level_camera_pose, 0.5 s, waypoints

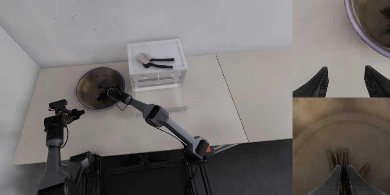R -302 940 525, -54 72 43, 72 13 68, 7. L -414 789 307, -19 86 48, 94 2 35, 46. Camera 988, -2 89 46, 100 2 0
R425735381446572543572513568007 L397697327481586548594502535046

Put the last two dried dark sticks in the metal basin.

R424735380445572543571513569000
